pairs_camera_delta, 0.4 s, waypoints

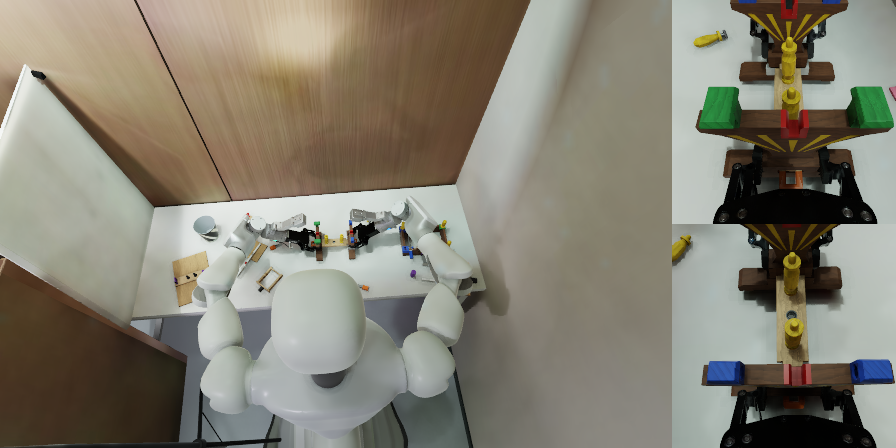R 68 62 1417, -70 41 59, -6 -85 52, 48. L -78 71 1415, 86 22 45, 6 85 -53, 48. Camera 1298, -3 -52 -85

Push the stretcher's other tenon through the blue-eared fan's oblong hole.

R: position x=-7 y=+0 z=+0 rotation rx=-0.1 ry=+0.0 rz=-0.1 grip=-44 | L: position x=+0 y=+0 z=+0 rotation rx=+0.1 ry=+0.1 rz=+0.0 grip=-44
